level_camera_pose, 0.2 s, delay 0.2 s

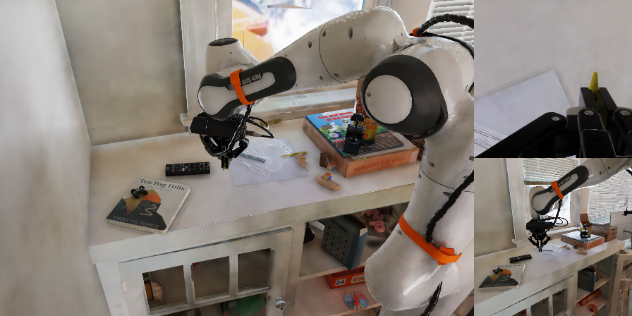R -32 639 891, 0 100 1, -97 -1 24, 7. Camera 714, 0 57 82, 100 0 0
R492660473500600501403499524007

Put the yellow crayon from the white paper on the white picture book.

R492659472499600500403499522000
